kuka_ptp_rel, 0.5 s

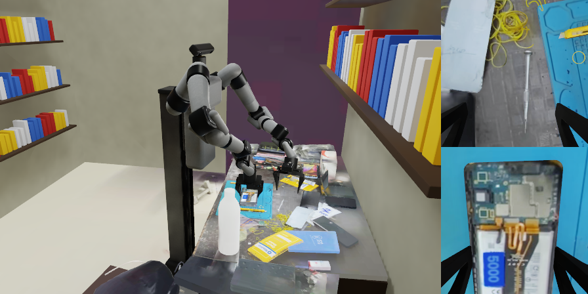R joints -50 47 -95 -116 5 39 -28, 293 -64 21, -6 25 -97, 98 21 -1, 74. L joints -26 23 -53 -108 -19 53 -59, 460 -58 77, 2 -42 -91, -100 -2 -1, 86. Torso joints 656. Base. Camera 653 -1325 725, -35 87 -34, 93 37 0

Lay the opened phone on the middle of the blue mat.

R: PTP_REL {A1 0.02, A2 0.00, A3 0.00, A4 0.00, A5 -0.05, A6 -0.17, A7 0.14}
R: GRIP(90.0)
L: GRIP(34.1)
